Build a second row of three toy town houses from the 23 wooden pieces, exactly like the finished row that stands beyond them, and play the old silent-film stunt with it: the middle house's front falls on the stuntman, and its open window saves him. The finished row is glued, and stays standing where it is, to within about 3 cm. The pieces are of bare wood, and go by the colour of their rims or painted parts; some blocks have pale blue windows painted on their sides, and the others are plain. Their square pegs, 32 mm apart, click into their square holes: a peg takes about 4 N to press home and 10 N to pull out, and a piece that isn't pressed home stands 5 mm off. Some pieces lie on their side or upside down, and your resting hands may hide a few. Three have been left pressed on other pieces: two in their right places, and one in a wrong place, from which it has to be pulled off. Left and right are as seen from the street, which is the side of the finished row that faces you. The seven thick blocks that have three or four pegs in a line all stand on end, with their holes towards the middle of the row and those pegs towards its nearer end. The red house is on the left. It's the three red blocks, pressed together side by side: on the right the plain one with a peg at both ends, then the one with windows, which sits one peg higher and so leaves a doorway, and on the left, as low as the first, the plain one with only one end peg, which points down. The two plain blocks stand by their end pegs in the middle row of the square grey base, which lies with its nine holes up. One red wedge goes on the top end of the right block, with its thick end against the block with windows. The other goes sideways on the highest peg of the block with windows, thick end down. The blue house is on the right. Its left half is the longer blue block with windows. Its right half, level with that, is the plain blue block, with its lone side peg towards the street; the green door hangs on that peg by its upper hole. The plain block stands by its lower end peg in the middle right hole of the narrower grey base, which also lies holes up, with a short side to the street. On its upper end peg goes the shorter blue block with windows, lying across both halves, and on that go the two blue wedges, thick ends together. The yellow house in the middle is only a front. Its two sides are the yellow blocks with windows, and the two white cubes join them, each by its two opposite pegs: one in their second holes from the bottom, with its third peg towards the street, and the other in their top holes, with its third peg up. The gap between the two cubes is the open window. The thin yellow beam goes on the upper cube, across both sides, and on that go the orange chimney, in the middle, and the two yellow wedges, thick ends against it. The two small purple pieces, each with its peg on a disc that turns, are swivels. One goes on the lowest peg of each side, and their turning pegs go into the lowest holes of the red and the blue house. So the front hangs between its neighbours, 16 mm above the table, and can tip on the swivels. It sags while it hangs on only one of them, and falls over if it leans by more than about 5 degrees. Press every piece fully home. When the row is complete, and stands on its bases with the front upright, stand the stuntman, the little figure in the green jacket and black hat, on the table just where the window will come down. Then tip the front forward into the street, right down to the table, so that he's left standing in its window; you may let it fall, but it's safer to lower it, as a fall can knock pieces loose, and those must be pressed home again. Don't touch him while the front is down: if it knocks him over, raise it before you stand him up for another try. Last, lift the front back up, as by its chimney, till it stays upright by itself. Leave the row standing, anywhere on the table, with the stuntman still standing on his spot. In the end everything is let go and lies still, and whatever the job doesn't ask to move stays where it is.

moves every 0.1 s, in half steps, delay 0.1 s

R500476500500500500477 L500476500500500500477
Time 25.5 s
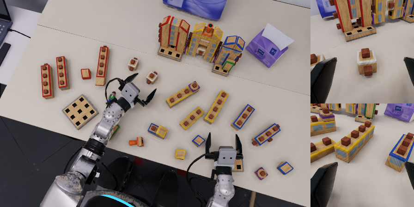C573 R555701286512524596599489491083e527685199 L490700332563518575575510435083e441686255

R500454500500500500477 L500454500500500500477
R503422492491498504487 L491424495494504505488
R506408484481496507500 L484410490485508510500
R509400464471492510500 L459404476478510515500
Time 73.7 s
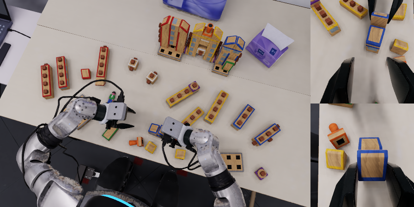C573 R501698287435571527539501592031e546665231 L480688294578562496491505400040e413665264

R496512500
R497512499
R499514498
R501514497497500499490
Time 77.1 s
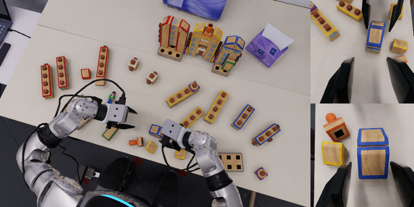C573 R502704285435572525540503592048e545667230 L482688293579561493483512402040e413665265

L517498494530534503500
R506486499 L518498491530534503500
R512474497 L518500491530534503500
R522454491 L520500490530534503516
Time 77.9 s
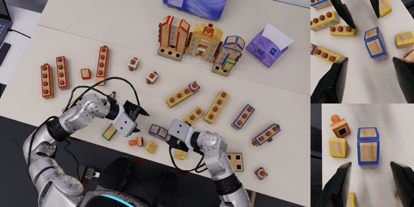C573 R507696284436573526539502592048e548663228 L489686290573566485446543428055e417664270

R498494501 L522500489531534500500
R498494501 L522500489531534500500
R498494501 L522500489530534503500
L522500489530536503500
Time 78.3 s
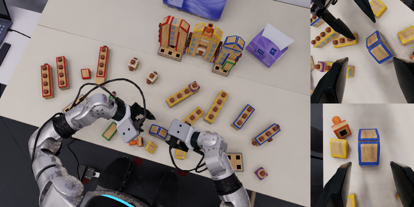C573 R507695284436572525539503592048e548663228 L493685288570569482433555450055e421663273

L521500488530536503500
L517504485530534501500
L514504484530534501500
L506508484530534501500
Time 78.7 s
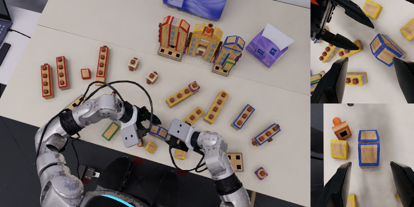C573 R506695284435572526539503592048e548663228 L497685286566573481425561476055e425663276

L500510482531536500500
L492514484531536500500
L488512488531536500500
L482512491531536500500
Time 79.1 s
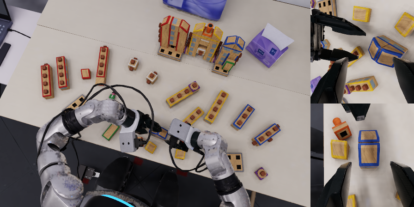C573 R506695284435572525539503592048e548663228 L496687283561577481422563504055e425662277

L480512492531536500500
L479512493531536500500
L479514494530534501500
L478514495530534501500
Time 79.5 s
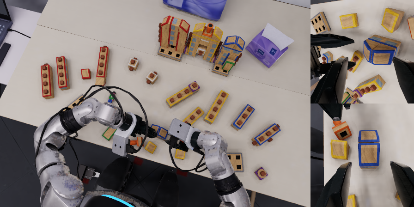C573 R506695284435572526539503592048e548663228 L493689282557580482426559533055e424661277

L478512495530534501500
L476514496531534500500
L477514494531536500500
L475512494531536500500
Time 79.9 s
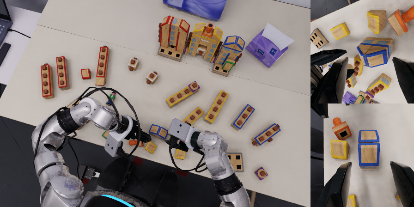C573 R506695284435572526539503592048e549663228 L489691281553583486436551557055e423661276

L476512496531536500500
L476512496530534501500
L478514495530536501500
L479514494530536501500
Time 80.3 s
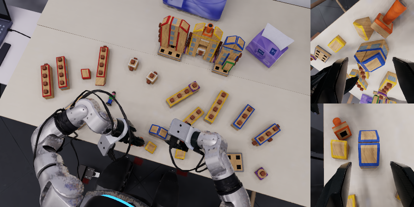C573 R506695284435572526539503592048e549663228 L484693280550586490450538578055e422662275

L479514494531536500500e493510490
L479514497531534500500e490506489
L478516500534534501500
L481516498532534502500
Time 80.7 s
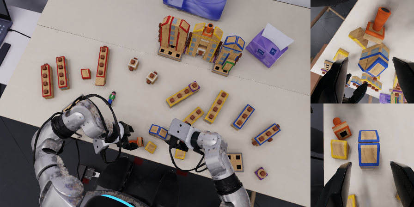C573 R506695284435572526539503592048e549663228 L481695278549587494470524592055e421664273

L483514502532530502500
L489510505523520502500
L495512507516514501500e478476495
L500514504512512501500e478468500
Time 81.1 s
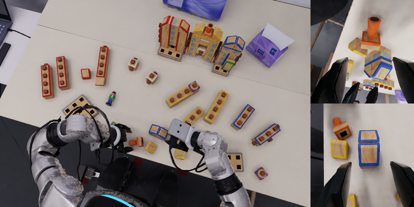C573 R506695284435572526539503592048e549663228 L478697278548588499485509599055e418664271

L504520498511514499500
L511518495510514497500
L506512499506508499500
L502506499
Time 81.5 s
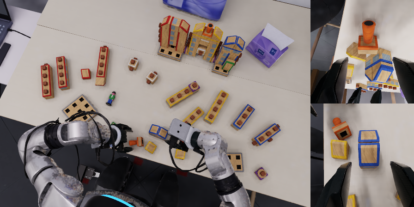C573 R506695284435572526539503592048e549663228 L479700279548588501492503600055e416660271

hold
hold
hold
R510494497502506499500 L510520502503496496500
R520486495504512500500 L521538501503492496500
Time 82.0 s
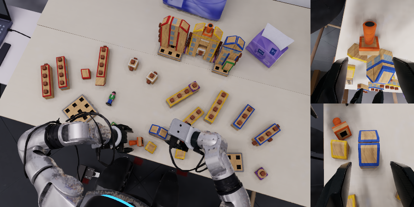C573 R507695284435572526539503592048e549663227 L479701278548588501493502600055e416659271

R539482492506522504500 L523550502503492496500
R551484491510530506500 L522552500e512480521
R564484491512536507500 L515546499
R570480493515538508500 L512542492
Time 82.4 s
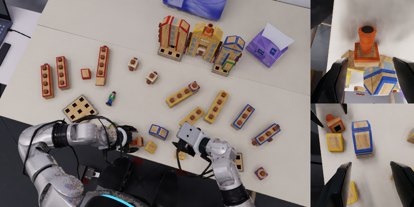C573 R515693282439570537552500585048e551663220 L483708280550587506490498600055e417658273

R575478494517538507500 L504526489494500501460
R578478495517538507500 L503510496497500499460
R581478494517540507500 L501504497498500501460e503482510
R583478493516540506500 L500502500500500500470e503478512
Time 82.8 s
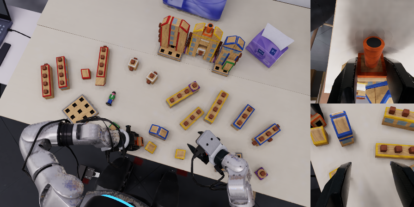C573 R528691280448564556571497570048e553663209 L484712279550587505490500600031e418657275

R583478493516540506500 L498504496498498501470
R579480493516538506500 L497506490496498500470
R557486494511528504500 L500502496
R551488495510524502500 L498496496
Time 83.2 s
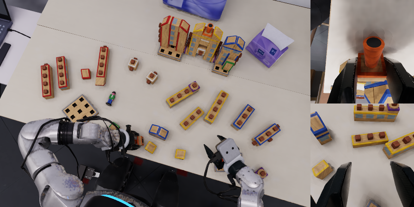C573 R542688278460558571586495552049e552664200 L484712279550587506490500599031e419654276

R547490495508522503500 L498492496e503474512
R547494492506522504500 L499490498e503472512
R539496492506518504500 L502488499
R524498495504512503500 L500494496
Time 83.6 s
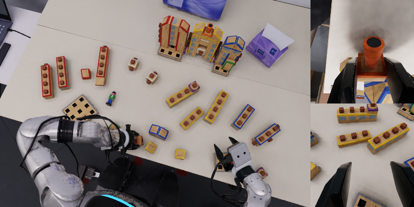C573 R550686277469554579591494540049e551664197 L483711279549587505490500599031e419652277

R520500495504512503500 L503488501
R520500495501512502500 L504484505
R522502494501512502500 L503482505
R519502493501512502500 L503480505
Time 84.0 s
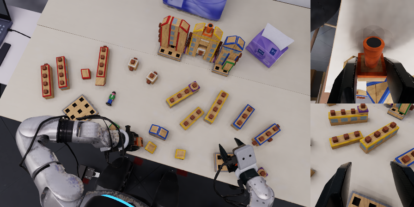C573 R553685277474551582594494534049e550665196 L483710278549587504490502599031e419650277

R521504492502512504500 L503480505e501476506
R519504493502512504500 L504480505e504476507
R513502496501510502500 L501488502
R509504496501506502500 L501496497
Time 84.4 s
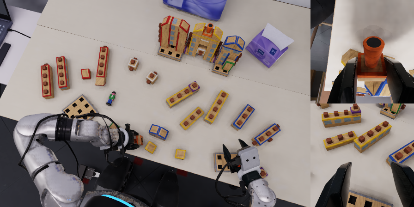C573 R556685277478550584596494528049e549666195 L483707279549587504490501599031e419648278

R502506495 L502494504
R502506495 L504494505
R502506495 L504494505
R503506496 L504494505
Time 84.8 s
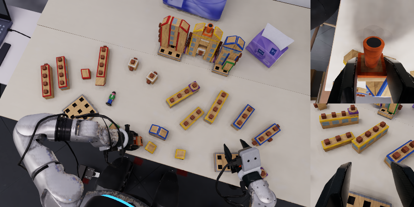C573 R557685276480549585596494526049e549666194 L483707278549587504490501599031e419647278

R501504497 L502496504
hold
hold
hold
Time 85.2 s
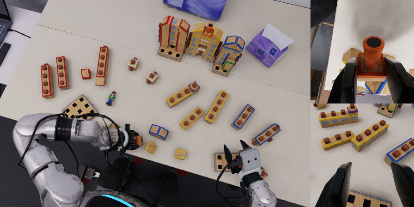C573 R557686276480549585596495526049e549666194 L484706279549587505490501599031e419647278

hold
L500478500500500504490
R500502500 L500454500498500510490
L496434497495500518490
L493426495494500523490
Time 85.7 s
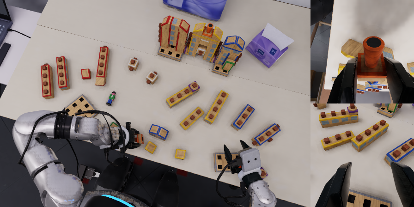C573 R557686276480549585596495526049e549666194 L484701280547588506490499599031e421644280

L491436491493500521490
L491438491491498522490
L490432494492498524490
L492424493492498524490
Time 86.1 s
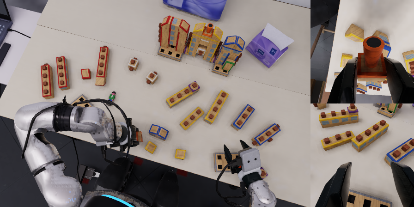C573 R557686276480549585596495526049e549666194 L484687280537593505491498600031e426634282

L488426493490496525490
L489432492490496525490
L490438494491496522490
L493454495491496518490
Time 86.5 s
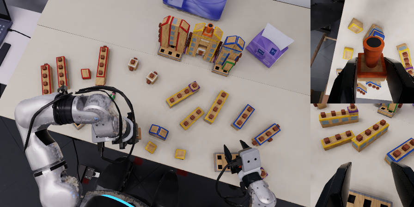C573 R557686276480549585596495526049e549666194 L484673279524597504492498600031e432623283

L495464498492496515490
L497468499493496512490
L498470501495496512490
L497476499495498509490
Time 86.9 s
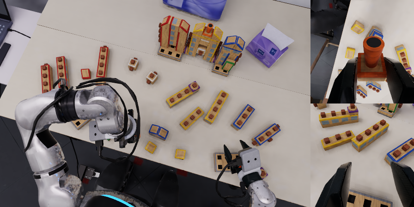C573 R557686276480549585596495526049e549666194 L483666279516599502491500600031e437616281

L497480499495498507490
L500482500496498506490
L500482500496498506490e513472485
L501482502498498505490
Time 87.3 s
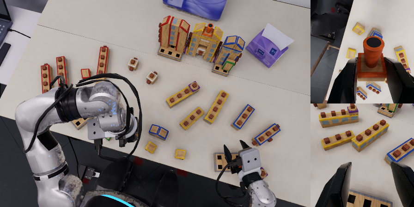C573 R557686276480549585596495526049e549666194 L483662278512599500491501600031e439612279

L499486512501496506490
L500492509
L500498509
L501500506
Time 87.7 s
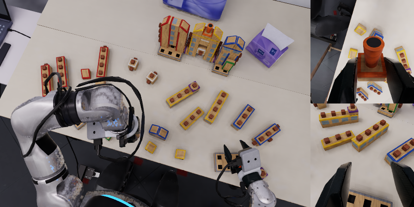C573 R557686276480549585596495526049e549666194 L482660278509600499491502600031e441608277

L502498508
L502498508
L504498507
L503498505
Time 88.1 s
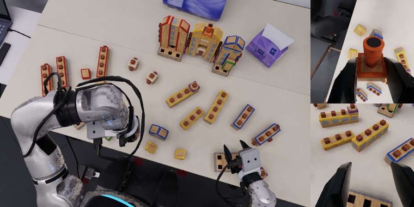C573 R557686276480549585596495526049e549666194 L482660278509600499490502599031e441607277

hold
hold
hold
hold
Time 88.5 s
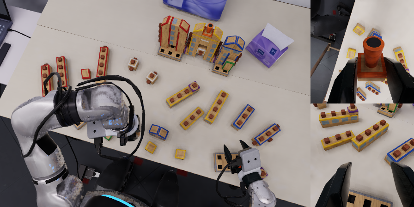C573 R557686276480549585596495526049e549666194 L483659279509600499489502599031e441608277

hold
L503500496497500499490e500502500
L507504488492500497490e499504503
L514506473483502493490e497510508
L523508455471502487490e495518513
L532506438460502482490e494526516
L536498427453500476490e491530518
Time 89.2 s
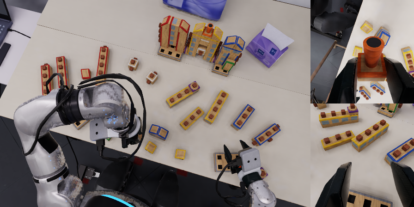C573 R557686276480549585596495526049e549666194 L485661275513599489490512599031e441610278

L542488417444498472490e487536520
L545474411435498467490e486540520
L549456409429494464490e486546520
L548436416425490461490e482550518
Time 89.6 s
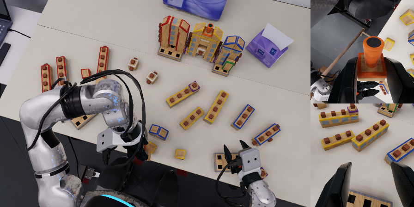C573 R557686276480549585596495526049e549666194 L492660262528586458491546588031e439617282

L548416425418486460490e479552517
L547396441415482459490e477554511
L543380465411476459490e473556509
L536368491408470458490e468558502
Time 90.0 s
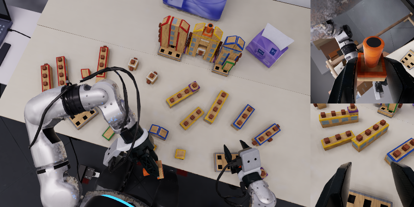C573 R557686276480549585596495526049e549666194 L500648251550549429497583556031e435627285

L526362521406466459490e463558498
L517362552406462459490e463556492
L504370581406458462490e461554488
L491384609407456465490e457550481
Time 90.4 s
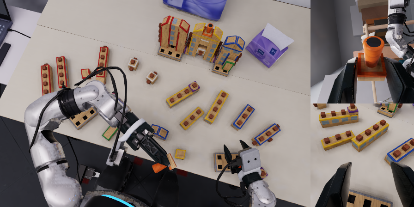C573 R557686276480549585596495526049e549666194 L506629258573495432510599503031e429638284

L477404629408454467490e457546476
L462426645410452471490e457542472
L449452654413450476490e455538467
L436474656416450479490e456530464
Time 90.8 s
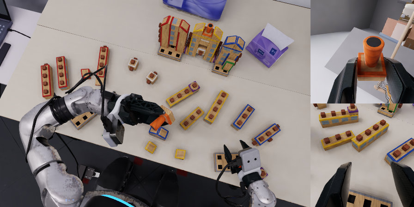C573 R557686276480549585596495526049e549666194 L503617282585454474532584457031e421647280

L427498651420450481490e456522461
L419520640423452484490e458516460
L415538626428456489490e461512461
L413550609431458491490e463506460
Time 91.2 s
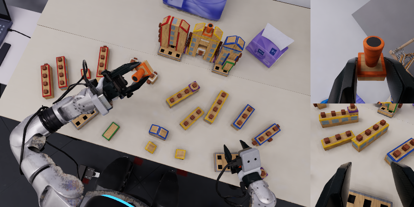C573 R557686276480549585596495526049e549666194 L490622311581448528556553436031e414652273

L414558593437462493490e466502463
L418564574440464496490e469496464
L422568558445468498490e472494465
L429566541451472500490e475490468
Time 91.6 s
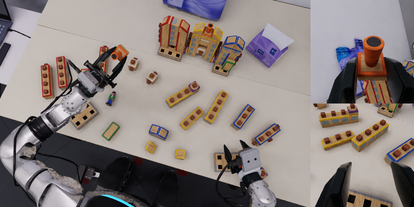C573 R557686276480549585596495526049e549666194 L474637328568467566574525437031e408653266

L436560529455476500490e480488472
L446554517460480500490e481486476
L455546509465484501490e485486478
L463538502471488501490e487488482
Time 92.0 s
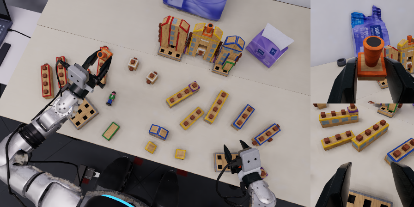C573 R557686276480549585596495526049e549666194 L462651334555489583583509445031e404652261

L473528500478490500490e491488487
L483516497485494501490e493490490
L493506495491498500490e495490494
L501496493e496492497
